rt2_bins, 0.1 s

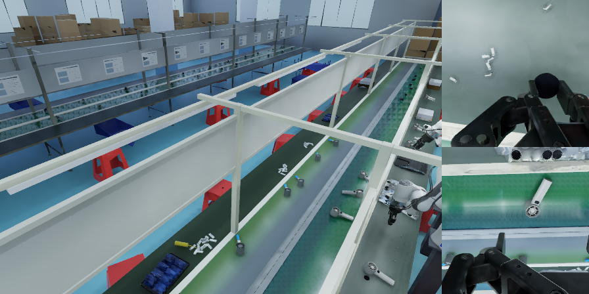R 345 -273 393, 45 1 -89, 2 100 2, 88. L 320 334 83, -2 -1 -100, -15 99 -1, 29. Camera 415 2119 1449, 54 -68 -49, -78 -62 0

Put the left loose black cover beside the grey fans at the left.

0 128 128 128 128 128 128 0 128 140 127 128 127 138 200
